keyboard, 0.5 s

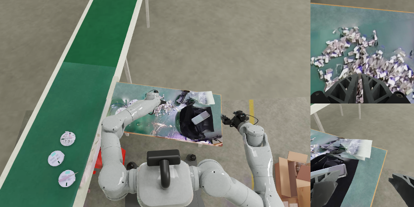R 443 1080 517, -19 58 80, 98 3 21, 79. L -3 1244 699, 12 88 45, 99 -8 -13, 4. Camera 1299, -1 87 49, 100 2 0

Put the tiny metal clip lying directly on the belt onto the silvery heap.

L> d3 f13 e1 x4
